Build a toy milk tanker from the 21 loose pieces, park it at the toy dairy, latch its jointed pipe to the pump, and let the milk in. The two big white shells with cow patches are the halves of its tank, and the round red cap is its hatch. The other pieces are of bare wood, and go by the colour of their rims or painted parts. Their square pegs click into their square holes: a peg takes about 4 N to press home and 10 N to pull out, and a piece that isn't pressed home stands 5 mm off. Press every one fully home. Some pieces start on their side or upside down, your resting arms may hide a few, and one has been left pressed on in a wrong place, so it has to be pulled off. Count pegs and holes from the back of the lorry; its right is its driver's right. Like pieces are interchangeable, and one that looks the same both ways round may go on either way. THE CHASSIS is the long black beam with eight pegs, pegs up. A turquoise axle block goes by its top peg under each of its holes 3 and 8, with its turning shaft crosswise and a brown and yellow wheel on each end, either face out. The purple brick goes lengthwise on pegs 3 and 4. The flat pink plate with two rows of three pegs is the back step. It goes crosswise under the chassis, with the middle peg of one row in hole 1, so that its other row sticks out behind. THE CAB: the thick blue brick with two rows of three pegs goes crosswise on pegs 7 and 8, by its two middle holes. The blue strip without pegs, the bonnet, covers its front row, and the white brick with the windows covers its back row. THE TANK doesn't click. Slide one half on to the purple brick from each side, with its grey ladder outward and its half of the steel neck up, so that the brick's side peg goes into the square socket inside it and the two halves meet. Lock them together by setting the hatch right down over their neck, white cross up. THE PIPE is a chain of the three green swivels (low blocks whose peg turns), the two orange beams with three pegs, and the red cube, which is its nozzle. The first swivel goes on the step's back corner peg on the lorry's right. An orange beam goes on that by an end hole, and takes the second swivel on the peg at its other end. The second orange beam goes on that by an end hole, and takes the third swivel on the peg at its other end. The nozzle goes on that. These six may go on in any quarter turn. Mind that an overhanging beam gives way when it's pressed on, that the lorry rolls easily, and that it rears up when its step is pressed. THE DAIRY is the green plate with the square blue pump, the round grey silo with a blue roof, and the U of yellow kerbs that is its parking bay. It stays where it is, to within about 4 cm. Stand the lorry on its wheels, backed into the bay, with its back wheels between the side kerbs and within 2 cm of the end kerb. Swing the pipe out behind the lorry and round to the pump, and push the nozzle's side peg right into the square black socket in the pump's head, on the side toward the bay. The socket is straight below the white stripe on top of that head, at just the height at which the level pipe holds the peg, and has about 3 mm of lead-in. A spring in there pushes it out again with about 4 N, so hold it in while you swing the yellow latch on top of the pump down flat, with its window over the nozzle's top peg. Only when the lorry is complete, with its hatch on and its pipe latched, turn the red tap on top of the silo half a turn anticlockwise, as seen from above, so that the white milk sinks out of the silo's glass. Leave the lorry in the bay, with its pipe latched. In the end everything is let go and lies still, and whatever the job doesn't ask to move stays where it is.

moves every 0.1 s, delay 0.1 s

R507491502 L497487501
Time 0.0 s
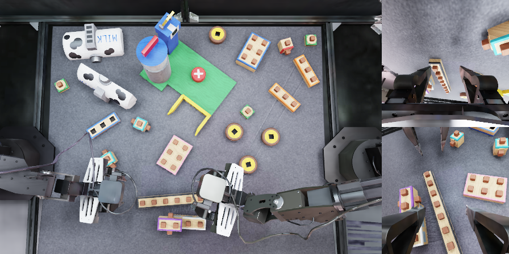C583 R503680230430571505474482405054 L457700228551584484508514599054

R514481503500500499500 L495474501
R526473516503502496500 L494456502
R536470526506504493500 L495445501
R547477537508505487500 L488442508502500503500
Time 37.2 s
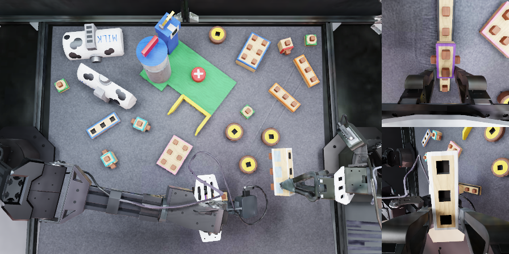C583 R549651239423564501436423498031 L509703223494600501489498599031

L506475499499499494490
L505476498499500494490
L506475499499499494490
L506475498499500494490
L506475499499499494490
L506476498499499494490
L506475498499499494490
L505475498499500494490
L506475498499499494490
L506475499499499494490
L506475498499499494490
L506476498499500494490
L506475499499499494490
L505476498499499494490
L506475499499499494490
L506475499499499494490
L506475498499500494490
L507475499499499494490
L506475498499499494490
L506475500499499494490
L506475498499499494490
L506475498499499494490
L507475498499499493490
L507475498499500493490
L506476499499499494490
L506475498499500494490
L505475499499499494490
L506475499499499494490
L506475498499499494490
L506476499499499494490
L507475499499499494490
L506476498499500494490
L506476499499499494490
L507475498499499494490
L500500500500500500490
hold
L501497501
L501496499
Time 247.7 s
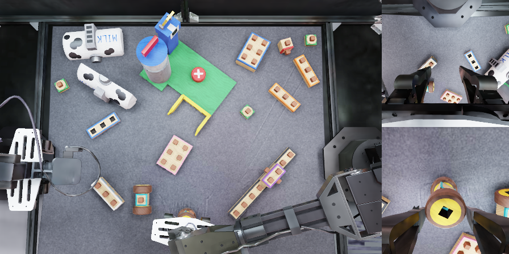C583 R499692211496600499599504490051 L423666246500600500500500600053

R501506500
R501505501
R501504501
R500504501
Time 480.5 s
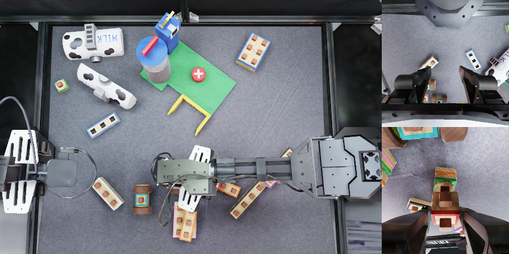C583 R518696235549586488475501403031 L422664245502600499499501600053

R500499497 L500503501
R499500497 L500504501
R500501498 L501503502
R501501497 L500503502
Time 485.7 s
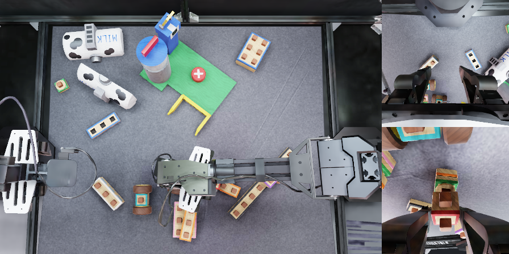C583 R518697235550586488475500403031 L422664245502600499499501600053

R497499501 L500503501
R496498500 L501504502
R497499500 L500503502
R497500500 L501503501
R498500500 L500503501
R497499500 L500503501
R497498500 L501503501
R498499501 L500503501
R497499500 L501503502
R497500500 L501503501
R497499500 L500503501
R497500500 L500503501
R497501500 L501503502
R497503500 L500503501
R497504501 L501503501
R497504501 L500503501
R497503501 L501503502
R497502501 L500503501
R498499500 L500503502
R498499501 L500503501
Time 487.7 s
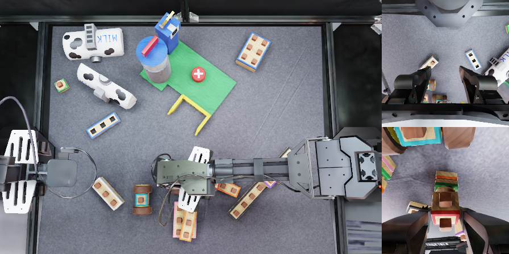C583 R517699235550586488475500403031 L422664245502600499499501600053

R498499500 L500503501
R497500502 L501503502
R498499501 L501504501
R497498501 L500503501
R498498501 L500503501
R498498501 L500503501
R498498501 L501504502
R497498500 L500503502
R498501500 L500503502
R500504500 L500503502
R501507499 L500503501
R502509499 L500503501
R502506499 L500504501
R502504500 L501503501
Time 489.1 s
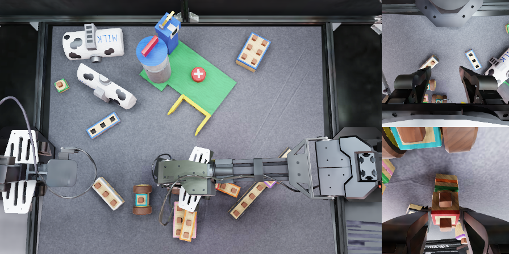C583 R517700235549586488475500403031 L422664245502600499499501600053

R501504500 L501503501
R502503498 L500504502
R501503499 L501503501
R501503499 L500503501
R501504499 L501503501
R500499500 L500503502
R499494499 L501503502
R499494498 L501503502
R498496500 L500503502
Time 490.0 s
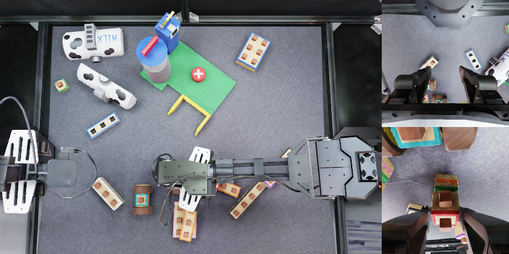C583 R518700234550586488475500403031 L422664245502600499499501600053

R497497499 L500504502
R497497499 L501503501
R497498500 L500504501
R498498499 L500504502
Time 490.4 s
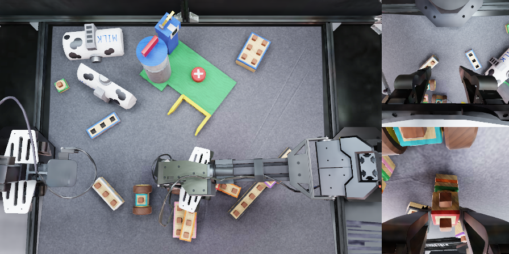C583 R517699234549586488475500403031 L422664245502600499499501600053

R498499499 L501504501
R499498500 L501503501
R498498500 L500503501
R498498500 L500504501
R498498500 L500503502
R498498500 L500503501
R498498499 L501503501
R498498500 L500503501
R498498499 L500503501
R498499500 L501503501
R498500500 L500503502
R498501501 L500503502
R499502500 L500503501
L501503501
L501503502
L500504502
L500503501
L500503501
L500503502
L501503501
L501503502
L500503502
L500504501
L501503501
L500503501
L500503501
L500503501
L501503502
L500503501
L501502501
L500503501
R500497500 L500507509500491502500
R499493499 L498510518500483502500
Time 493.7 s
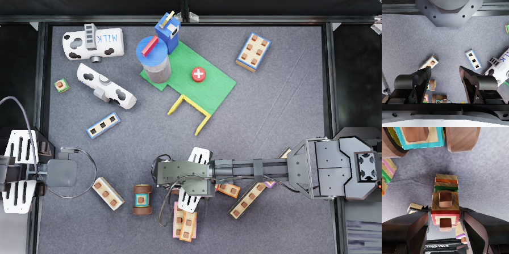C583 R517699234549586488475500403031 L422665245502600499498501600053

R499493499500500500514 L497515533500468501500
R500496499500500500514 L496519542500458501500
R495489501500501500512 L494522550500450501500
R490481503 L492524555500447501500
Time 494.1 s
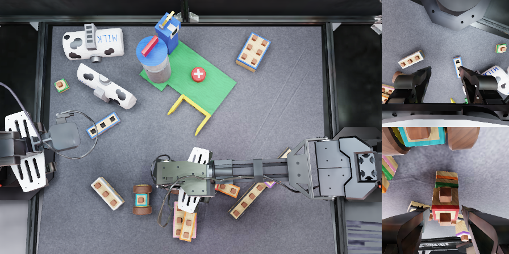C583 R517697234549586488476500403043 L421670259502600500452501588053

R490471503 L488525558499445501500
R490463504 L486526559499444501500
R500458505501500501500 L482526558499444501500
R508455505501500502500 L480527557499444501500
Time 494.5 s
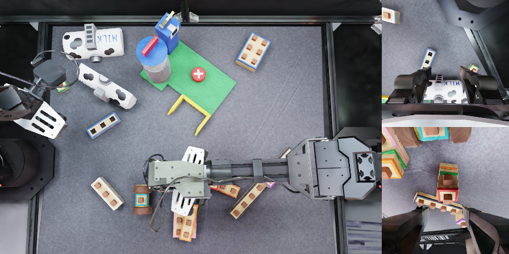C583 R514687234550586488476500403043 L417678280502600500407502536053

R528454508501498509507 L478526557499445500500
R547456511501495514507 L475526556500445500500
R560463513502494517507 L477524549500452500500
R565469513503493517500 L481522543500459500500
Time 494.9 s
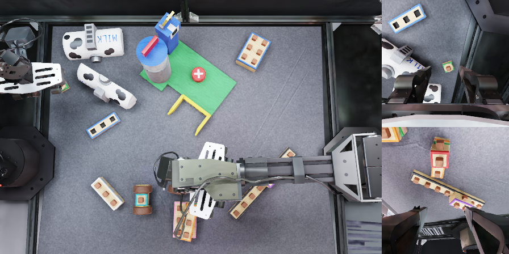C583 R525673237540591490480498402050 L409686296501600500403501476053

R568476514503493517500 L489524528500477500500
R570480512503492516500 L496528515501491500500
R571486514503492516500 L500527506
R571491514504491515500 L499528501
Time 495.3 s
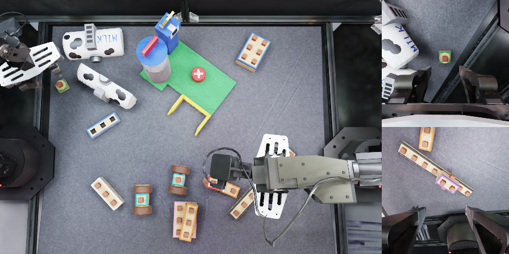C583 R551661242517599496490498401053 L406696306501600501413502450053

R565496513504492514500 L498518499
R560500512504493512500 L498509499
R541511509503495507500 L498504498
R524521506502497502500 L498503498
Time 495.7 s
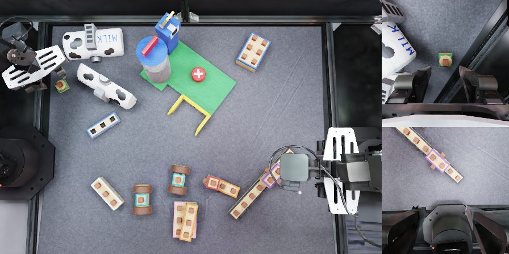C583 R572658245498600500499500400053 L406700306501600501413502450053

R510519504 L498503499
R504513501 L498502499
R501509501 L497503498
R501507502 L497503498
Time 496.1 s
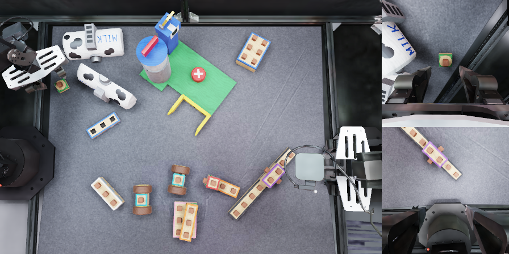C583 R575661246497600501500501400053 L406700306501600501413502450053

R501508502501500497500 L498502499
R501508501501500497500 L498502498
R501508501501500497500 L498502499
R501508501500500497500 L498502498
R500506501 L497502498
R500507502501500497500 L498502498
R500507502501500497500 L498502499
R500507501501500497500 L498502499
R500507501500500497500 L498502499
R500507501500500497500 L497502498
R500507501500501496500 L498510499
R500507501501501497500 L498516499
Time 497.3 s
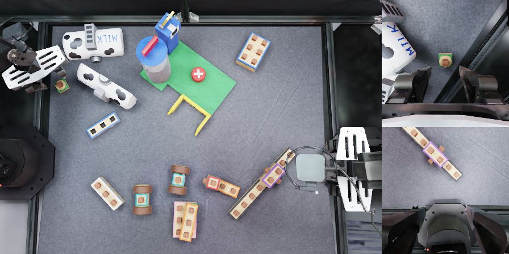C583 R575661246496600501501501400053 L406700306501600501413502450053

R500507502501501497500 L497514499
R500507501501500497500 L497514498
R500507501500501497500 L497515499
R500507501500501496500 L498515499
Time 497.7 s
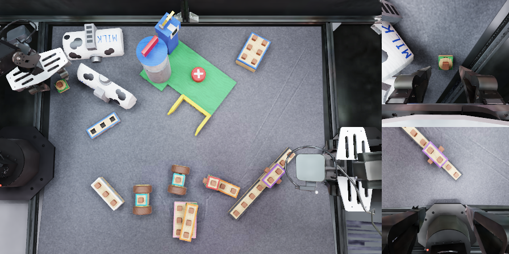C583 R575661246496600501501501400053 L406705306501600501413502450053

R500507501501501497500 L497511499
R500507502501501497500 L497510498
R501507502501500496500 L497510498
R501507502501500496500 L497510499
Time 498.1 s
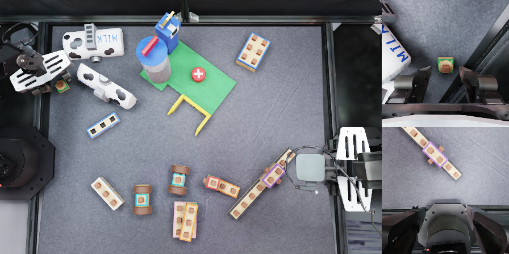C583 R575661246496600501501501400053 L406708306501600501413502450053

R500507502501500497500 L497511498
R500508502501501497500 L498509498
R501508501500501496500 L497506498
R500507501500500497500 L498504498
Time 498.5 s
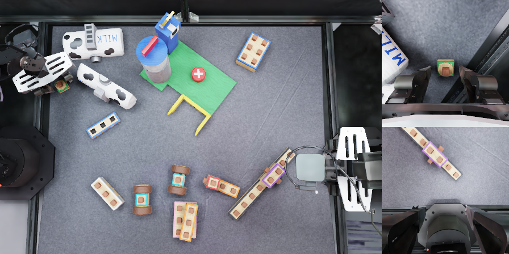C583 R575661246496600501501501400053 L406710306501600501413502450053

R500507502501501497500 L497503497
R500507501501500497500 L497502497
R501507501500500497500 L497503497
R501508502501501496500 L497502498
R501507502501501496500 L497502497
R500507502501501497500 L497502497
R500507502501501497500 L497502498
R501507502501501496500 L497502498
R500507502501501496500 L497502498
R500507502501500497500 L497502497
R501507501500500497500 L497502498
R500507501500501497500 L497502498
R500507502501501497500 L497502498
R500507501501501497500 L498502498500500500460
R500507501500501497500 L497503498499500501460
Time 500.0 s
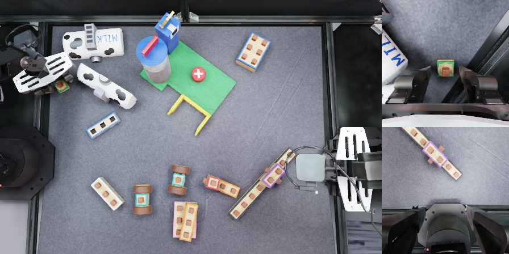C583 R575661246496600501501501400053 L406711306501600501413502450040

R500507502 L497502498499500501460
R500507501500500497500 L497501498499499501470
R500507501500500497500 L498501498499499501470
R500507502501501497500 L497502498499500501470
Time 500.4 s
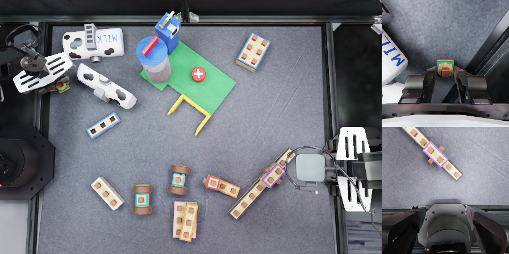C583 R575661246496600501501501400053 L406711306501600501413502450031

R500507501501501497500 L497502498
R500508501501501496500 L497502498
R500508502501501497500 L497502498
R500507501501500497500 L497501499
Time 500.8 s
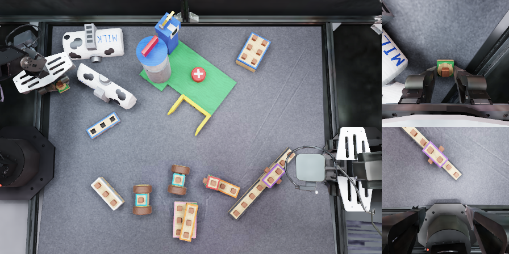C583 R575661246496600501501501400053 L406711306501600501414502450031

R500507502501500497500 L497501499
R500507502501501497500 L498502498
R500507502501501497500 L498501498
R500507501500500497500 L498501498
R500507501500500497500 L497502498
R500507501500500497500 L498502498
R500507501501501496500 L498502498
R500507502501501497500 L498501499
R501507502501501496500 L497502498
R501507501500501496500 L497501499
R500507502501500497500 L497502498
R500507501501501497500 L497502498
R500507502501500497500 L498502499
R500507502501500497500 L498502498
R500507501500501497500 L498501498
R500507501500501497500 L498489498
R500507501500501497500 L497477498
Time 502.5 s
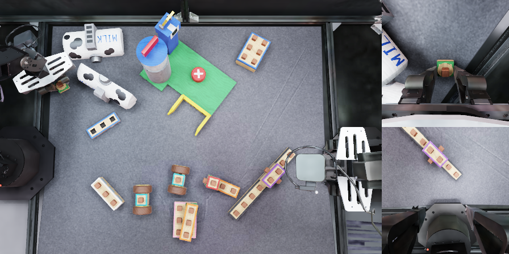C583 R575661246496600501501501400053 L405710305500600500414500450031

R500507501501500497500 L500459500
R500507502501500497500 L503447501
R500508502501501497500 L521450491503504499490
R500507502501501497500 L538457480502507499490
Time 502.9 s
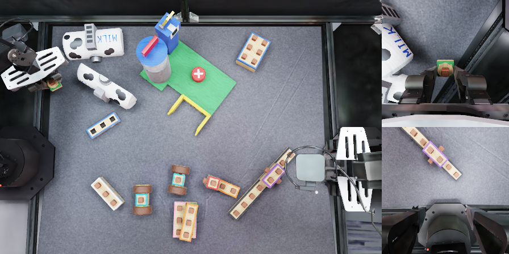C583 R575661246496600501501501400053 L406696304500600499414499450031

R500507502501500496500 L555470468502512499490
R500507502500501497500 L561481461501513499490
R500507502500501497500 L562487459501513499490
R500507501500501497500 L561489456501513499490
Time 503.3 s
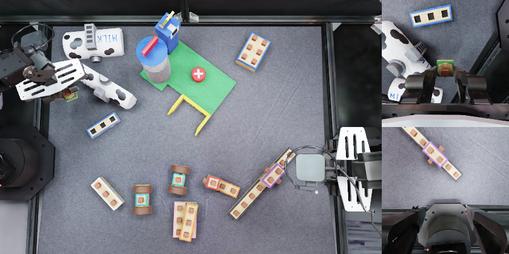C583 R575661246496600501501501400053 L426688291500600500407500462031

R501508502501501496500 L560491453501513499490
R500507501501501497500 L560491451501513499490
R501507501501501496500 L558491450501512499490
R500507501501500497500 L557491449501512499490
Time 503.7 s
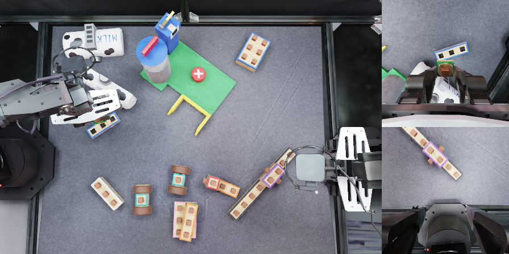C583 R575661246496600501501501400053 L447686274500600500403500476031

R500507502 L555492446501512499490
R500506501 L553493443500511499490
R500508501500501496500 L551493441500511499490
R500508501500501496500 L549493440501511498490
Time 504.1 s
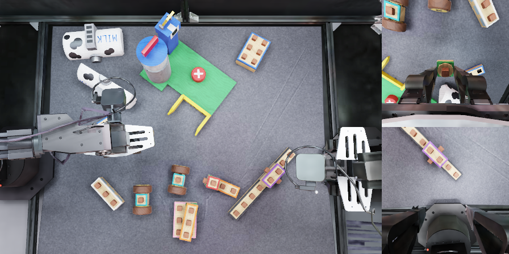C583 R575661246496600501501501400053 L466685255500600500401500490031

R500507502501500497500 L547492437500511498490
R500507502501500497500 L544493436500511499490
R500507501501500497500 L542492435500511498490
R500507502500501497500 L539491432500510498490
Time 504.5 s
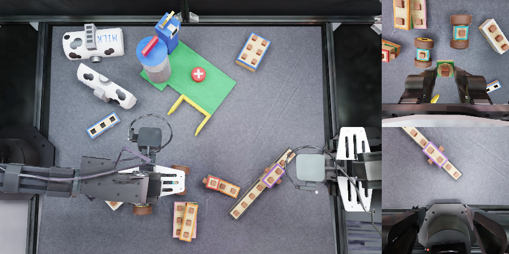C583 R575661246496600501501501400053 L482685233499600501400499503031

R500507502501501497500 L537490430500510498490
R500507501501500497500 L534491429500511498490
R500507501500500496500 L528499438500510498490
R500507502500501497500 L524508447500508498490
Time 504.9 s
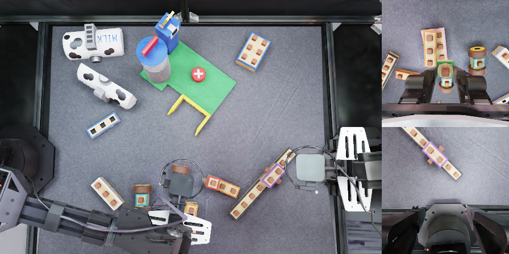C583 R575661246496600501501501400053 L494686210499600501401499516031

R500507502501501497500 L516513469500504497490
R500507502501501497500 L509514484500502497490
R500507501501500497500 L506506494499500497490
R501508501501501496500 L503499498
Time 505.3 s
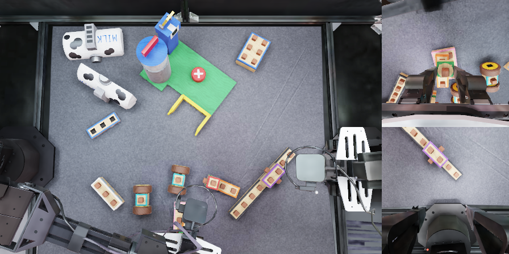C583 R575661246496600501501501400053 L498693202500600502402499520031

R500507501500501497500 L502494499
R500507501500500497500 L500494499
R501507501500500496500 L500493499
R499506502 L501493500
